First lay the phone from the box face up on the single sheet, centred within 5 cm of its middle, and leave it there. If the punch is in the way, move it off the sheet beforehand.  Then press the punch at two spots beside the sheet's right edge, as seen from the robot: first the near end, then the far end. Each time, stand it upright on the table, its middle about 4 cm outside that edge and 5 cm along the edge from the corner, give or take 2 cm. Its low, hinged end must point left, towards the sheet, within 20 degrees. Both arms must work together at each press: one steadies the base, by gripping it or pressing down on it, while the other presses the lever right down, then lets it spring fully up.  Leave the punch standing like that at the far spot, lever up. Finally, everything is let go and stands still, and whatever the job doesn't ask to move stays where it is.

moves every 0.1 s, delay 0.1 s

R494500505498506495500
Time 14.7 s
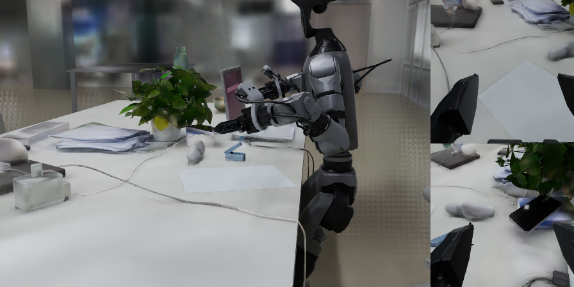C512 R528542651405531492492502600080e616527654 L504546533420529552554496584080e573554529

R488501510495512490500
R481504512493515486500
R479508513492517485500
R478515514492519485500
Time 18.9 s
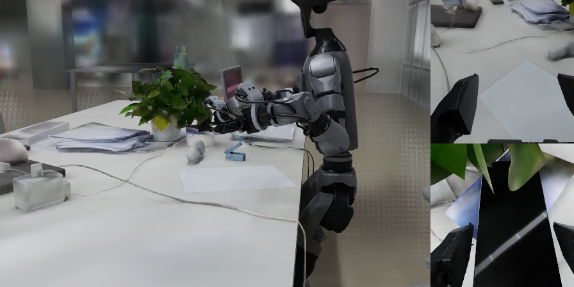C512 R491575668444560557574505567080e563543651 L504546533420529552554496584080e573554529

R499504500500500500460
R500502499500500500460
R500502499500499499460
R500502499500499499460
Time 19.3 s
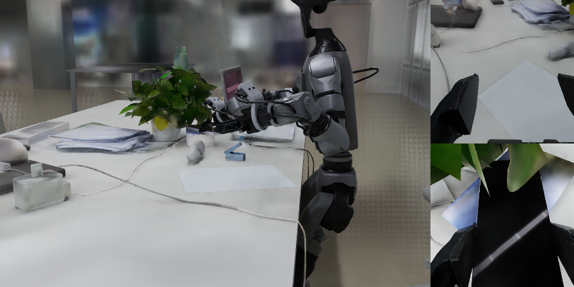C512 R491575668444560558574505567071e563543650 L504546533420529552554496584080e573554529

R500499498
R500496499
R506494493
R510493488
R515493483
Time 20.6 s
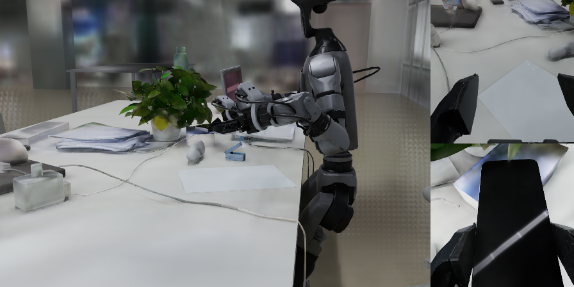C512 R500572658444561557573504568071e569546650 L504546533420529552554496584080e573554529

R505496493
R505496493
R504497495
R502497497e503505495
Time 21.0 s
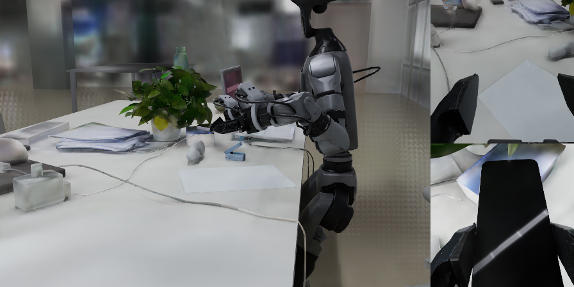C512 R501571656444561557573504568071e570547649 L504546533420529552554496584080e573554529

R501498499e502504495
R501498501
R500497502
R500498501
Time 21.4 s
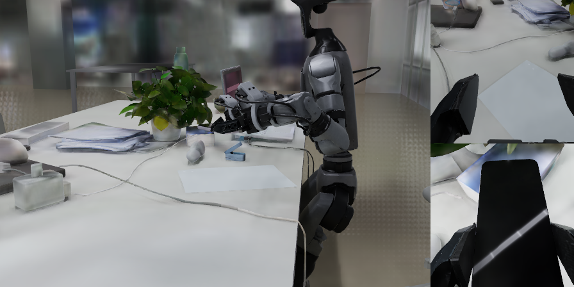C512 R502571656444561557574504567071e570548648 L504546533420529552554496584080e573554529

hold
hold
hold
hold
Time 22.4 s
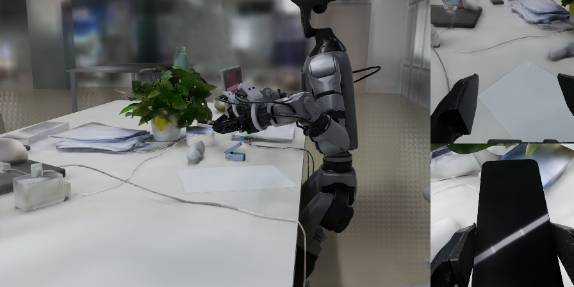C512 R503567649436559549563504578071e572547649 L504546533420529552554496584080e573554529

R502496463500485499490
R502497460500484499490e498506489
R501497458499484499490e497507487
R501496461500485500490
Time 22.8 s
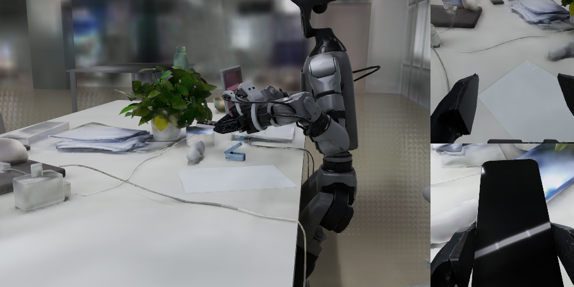C512 R503566635428559536547505588071e571548648 L504546533420529552554496584080e573554529

R502498462501484499490
R502499457501483500490
R502500458500484499490
R503501457500484499490
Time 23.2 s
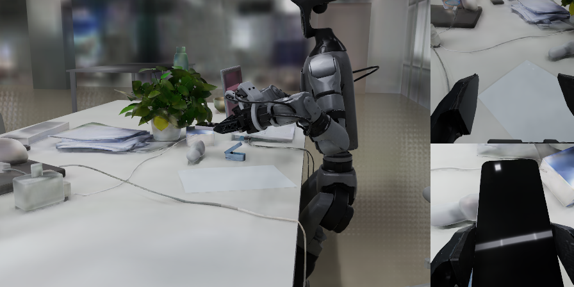C512 R503565623423559524531503595071e570550644 L504546533420529552554496584080e573554529

R503502455500483499490e495506483
R504503457500483499490e497506483
R504504458500483500490
R505506459501483499490
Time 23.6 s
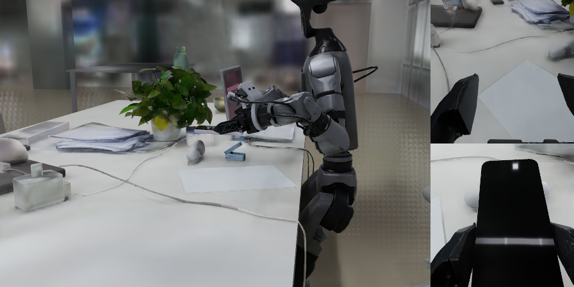C512 R504565610420559510514503599071e567551639 L504546533420529552554496584080e573554529

R504506458500484499490
R505508457500483499490
R506510456500482499490
R507509458499483498490
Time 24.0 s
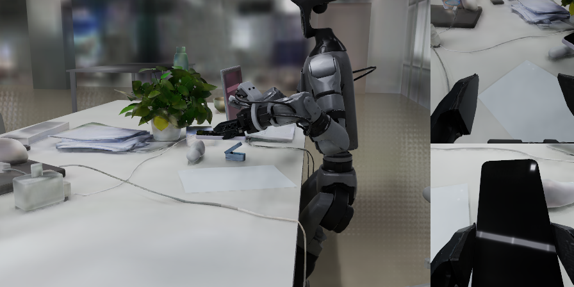C512 R505567596419559494495502600071e565551636 L504546533420529552554496584080e573554529

R507510458499483498490
R508512457500483498490e495501485
R508511460500484499490e496501485
R509513460500484499490
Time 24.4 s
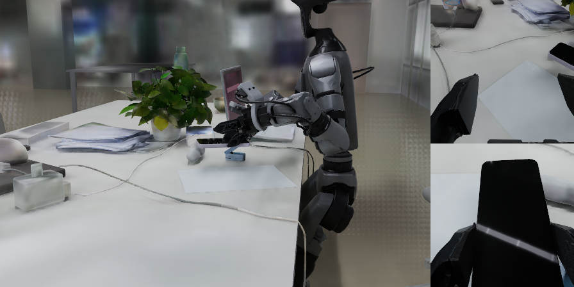C512 R507570583423560479476503597071e563551633 L504546533420529552554496584080e573554529

R509515460500483499490
R509514461499484499490
R509516462499483499490
R510519461499483499490
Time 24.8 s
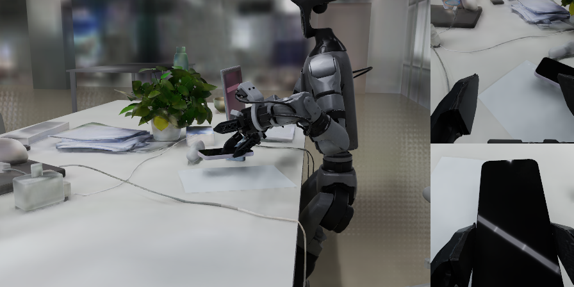C512 R509575573428561466459502591071e561551629 L504546533420529552554496584080e573554529

R510517465498485499490
R510517470498487499490
R508518474498487499490
R507516477498489500490
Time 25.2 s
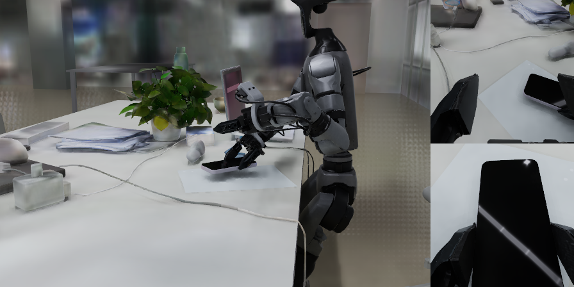C512 R511583564435561455444502583071e559550627 L504546533420529552554496584080e573554529

R506513483498491500490
R504508488498495500490
R505507490499496499490
R506505493499497498514
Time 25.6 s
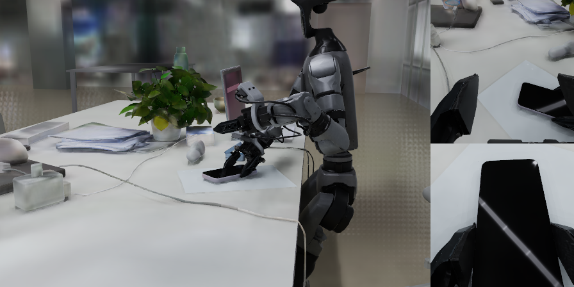C512 R511585561437560450439503579071e558550626 L504546533420529552554496584080e573554529

R506505495500497498509
R506505496500498498508
R504503497
R504503497
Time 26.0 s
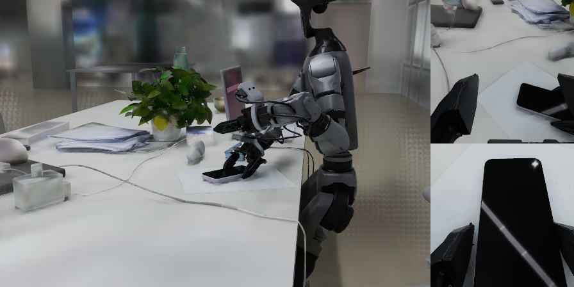C512 R511586560439560448438503578079e558550625 L504546533420529552554496584080e573554529

R505503497
R504503497
R508492501
R511482506
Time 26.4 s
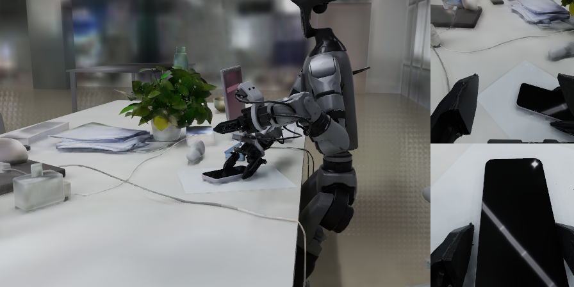C512 R512586560439560449438503578079e559550627 L504546533420529552554496584080e573554529

R513469519497503499500
R511460529494508500500
R507464536492511500500
R505468534491510501500
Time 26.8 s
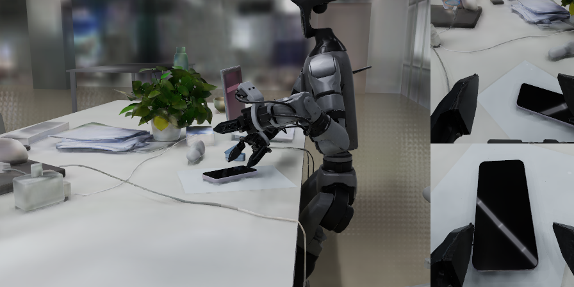C512 R516577569436560451443507582079e562550634 L504546533420529552554496584080e573554529

R501475534492510501500
R500478535494512500484e521502518
R499480537494515499484e521502515
R498483533496513499491
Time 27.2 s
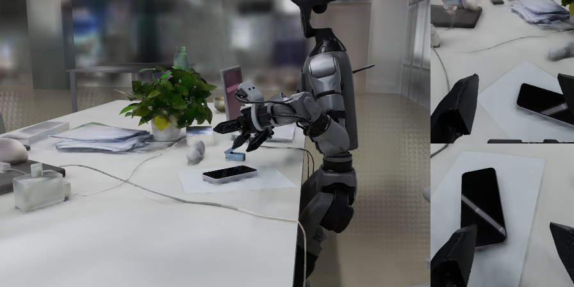C512 R517571581431558457456514589065e568550641 L504546533420529552554496584080e574554529

R497486534498515498500
R499488533499517495500
R500492534501520493500
R500494533502519492500
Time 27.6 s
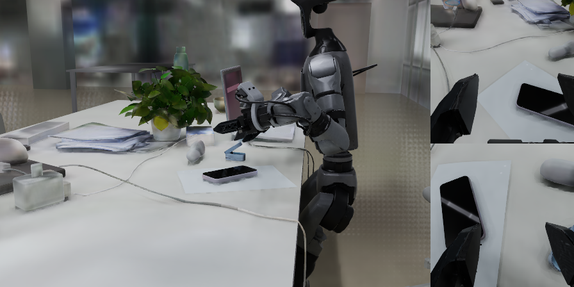C512 R517567593426561471475515596064e572551644 L504546533420529552554496584080e574554529

R500498529503519492500
R500501525503517492500
R500501516502512494500
R500505514502510495500
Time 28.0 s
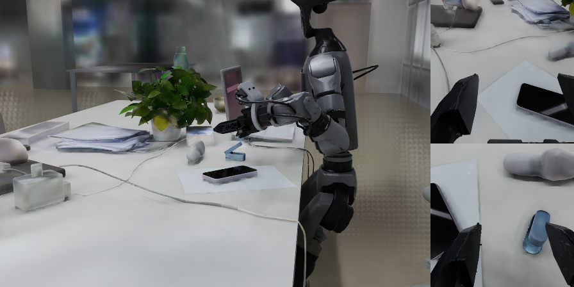C512 R516567602428568488496512599064e573551642 L504546533420529552554496584080e574554529

R499506511501508497500
R499506510501507497500
R499506510502506497500
R499505510502506498500
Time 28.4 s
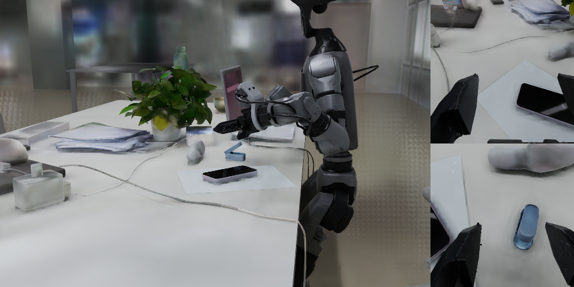C512 R516569605430571494503511599064e573552642 L504546533420529552554496584080e574554529

R499505509501506498500e504503495
R499505509501506498500
R499504508501504498500
R499502506
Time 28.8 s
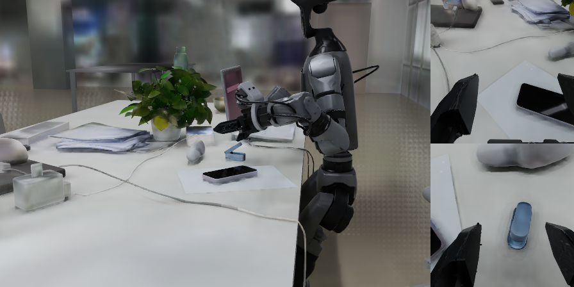C512 R516570607431573499509510599064e574553640 L504546533420529552554496584080e574554529

R500501503
R500501502
hold
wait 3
R499509502500506497488
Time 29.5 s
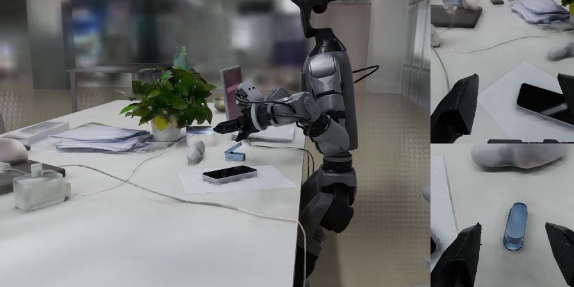C512 R516571608432573499510510599064e574553640 L504546533420529552554496584080e574554529

R497518503499511493488
R495526504499515491493
R494528505500515492500
R494524505501512495500
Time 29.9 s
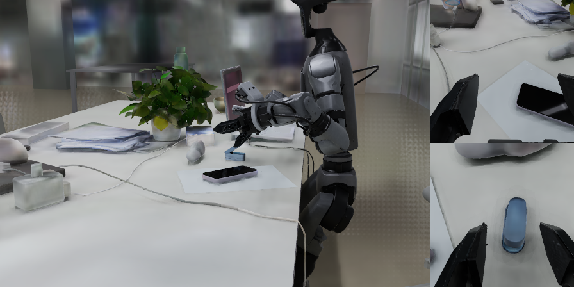C512 R515578609439579508525509596052e573554637 L504546533420529552554496584080e574554529

R495520503501508497500
R496514502500505499500
R497510500500503500500e504503490
R498505499500502501460e504503492
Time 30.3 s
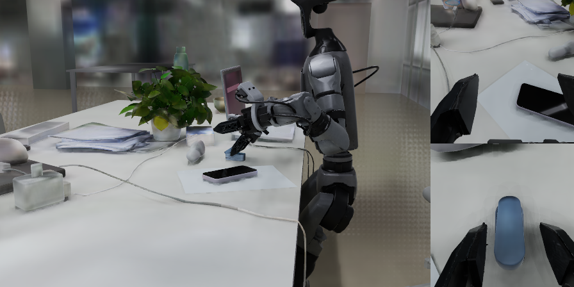C512 R513584610443581513533508594052e574555634 L504546533420529552554496584080e574554529

R498501499500500501460
R499500501501500501461
R499500500500500500472
R500500499500500500472
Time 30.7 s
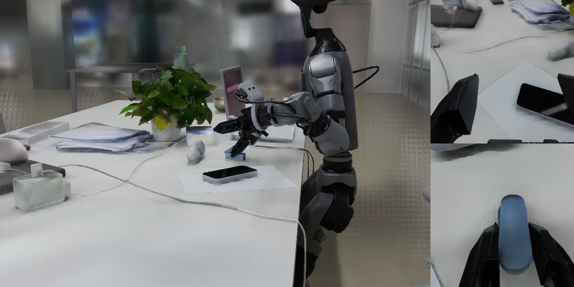C512 R513584610442581514534508594029e574555633 L504546533420529552554496584080e574554529

R500500499500499500472
R501487498500495500490
R502474497500491500490
R501475497500493501490
R500486497499496501490
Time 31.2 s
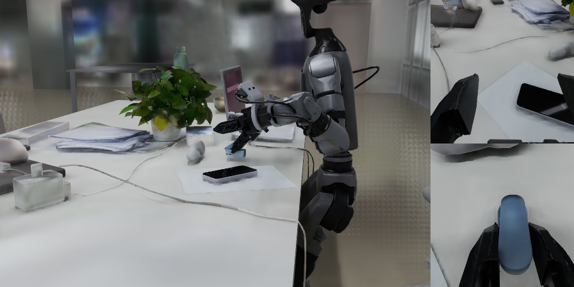C512 R513579610442580510528508596029e573555633 L504546533420529552554496584080e574554529

R500496499
R499497499
R499497499
R499497499
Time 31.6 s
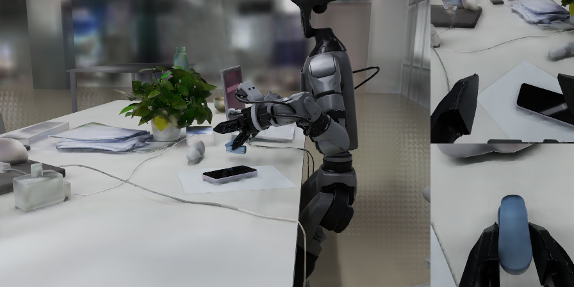C512 R513578610442581510527508596029e572554634 L504546533420529552554496584080e574554529

hold
hold
hold
hold
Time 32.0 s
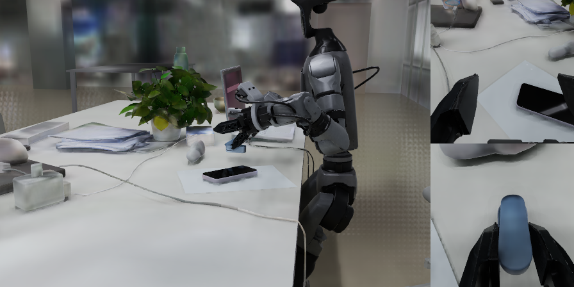C512 R513578609441580509527508596029e572554635 L504546533420529552554496584080e574554529

hold
R501496499500492501490
R502491497500484501490
R504491494499478501490
R505494490498476501490
R506498490498476501490
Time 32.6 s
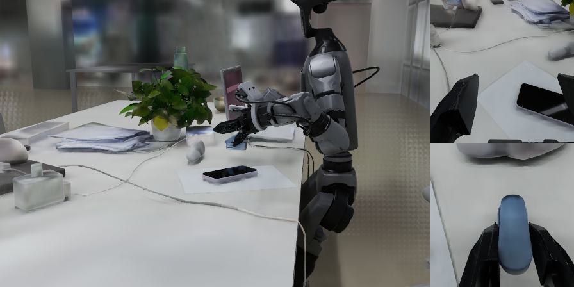C512 R514575609439580497506508600029e571552640 L504546533420529552554496584080e574554529

R506499491498477501490
R506500490498477501490
R506501491498477501490
R506501491499477501490 Le504497496
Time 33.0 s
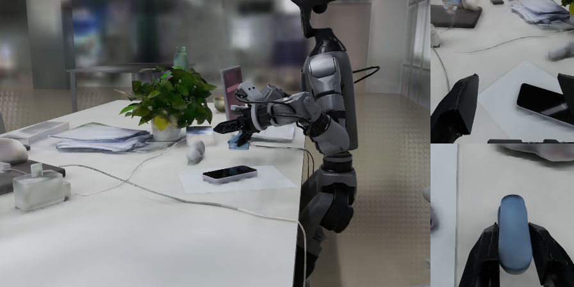C512 R517575605442579478477510597029e570548646 L504546533420529552554496584080e574553529

R506502493500477501490 Le504497496
R507503493500477501490
R507504494500477500490
R507504494500478500490
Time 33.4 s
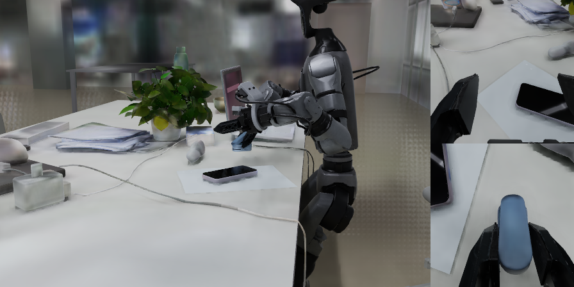C512 R519576602450578462450510586029e568544652 L504546533420529553554495584080e574553528

R507504493500478501490
R507504494500478501490
R505503494500478501490
R505503494500478501490
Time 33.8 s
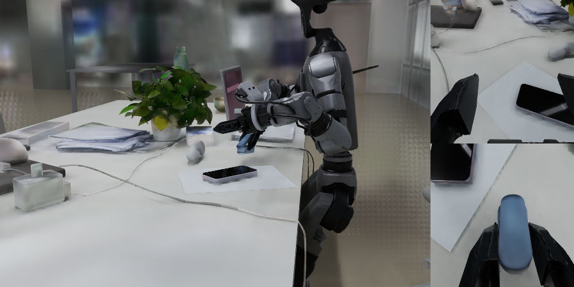C512 R523577600463578450428510569029e566539655 L504546533420529553554495584080e574553528

R505504494501479500490
R505505495501479500490
R505504495501479500490
R505505496501479500490
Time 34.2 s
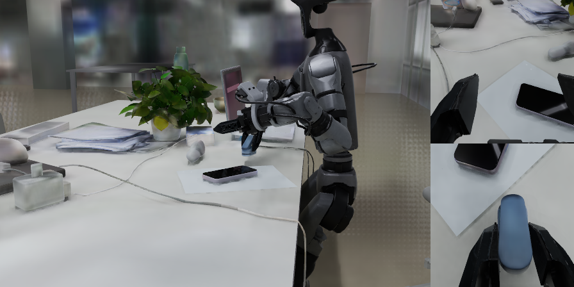C512 R526578597478578442412510546029e561534657 L504546533420529553554495584080e575553528

R505505496501478501490
R504505496501478501490
R504506497502479501490
R503506497502479500490 L504506510498508499480
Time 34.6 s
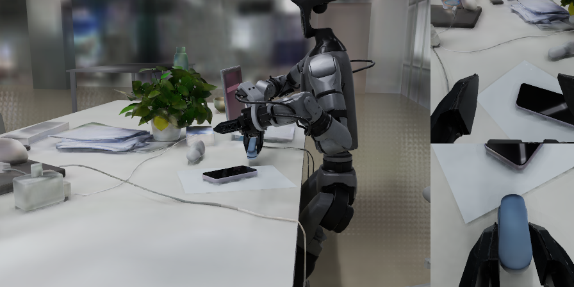C512 R529580595495579439403510520029e557531657 L504546533420529553554495584080e575553528

R504507496501478500490 L508511520497515499480
R502508498501481501490 L513516530496519499488
R501509499501484501490 L515517535496519499500
R498507499501489501490 L513514529497515499500e511497499
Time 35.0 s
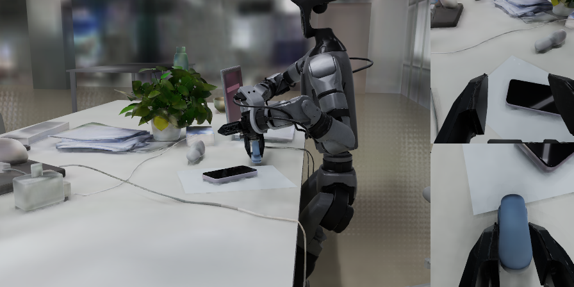C512 R532582593511580441401511496029e553529654 L507551542432533565568497573060e577552528

R496505500501493501490 L513512530496515499500e511496497
R494504501500496501490 L515512533497516499500
R494503502 L514511533497514500500
R494501501500500502520 L515511534496514500500
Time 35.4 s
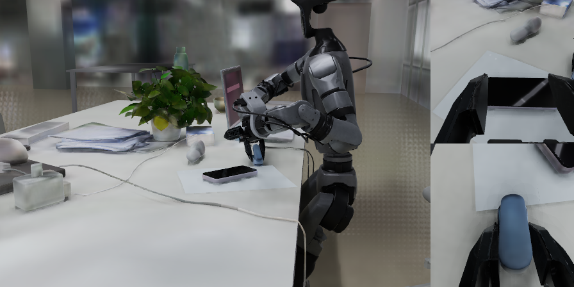C512 R533584592517580442401511488029e552530653 L512556552445537575580498560060e581552528

R494501502500501502520 L517513535495514499500
R494500502501501501517 L516512533495514499500
R494499501 L517512534495514499500e504496497
R493499501 L518512535495514499500e501496495
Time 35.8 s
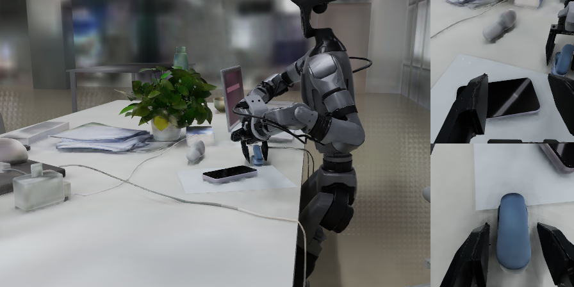C512 R532585593517580443401511487047e551530653 L518560563458542581589500546060e582551528

R494499501 L519511534495514498500
R495484505 L518510534495513498500
R497471509 L517511533494513498500
R499463511 L516511532495512499500
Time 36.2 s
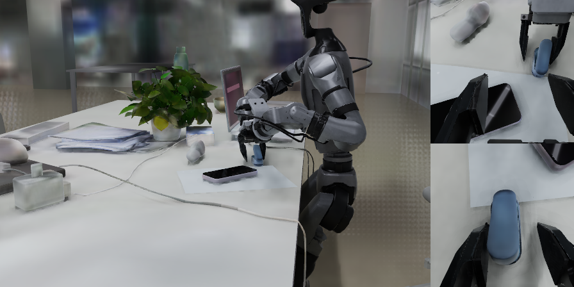C512 R530581595514581444401509489047e551528654 L524564574473548583595499531060e581550527

R502472506 L512508524496509499500
R502480502497501501500e507496508 L510509520497507499500
R501486500495502503500e509500508 L507509517497506499500
R499487501495502505500 L507510516498506499500
